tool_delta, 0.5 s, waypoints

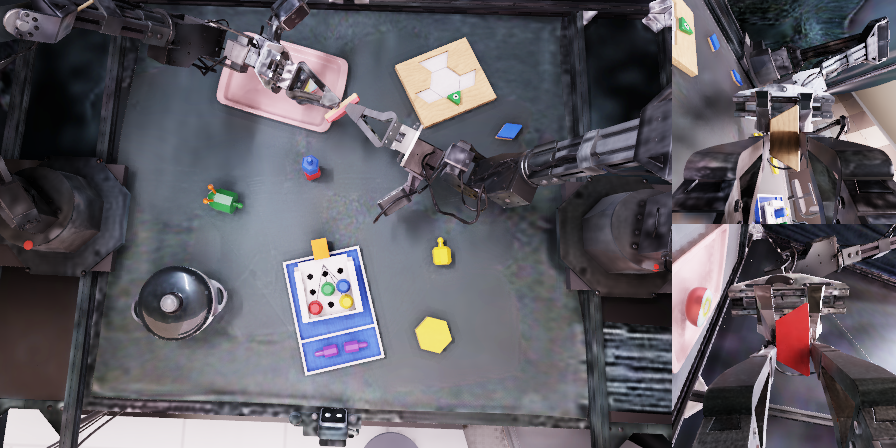R 26 582 265, -89 -1 45, -15 -94 -31, 25. L -2 583 278, 89 -1 -45, -16 -94 -30, 25. Camera 708, 0 99 15, 100 0 0

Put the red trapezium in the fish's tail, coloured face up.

R495496480505500503490 L499501482500500500513
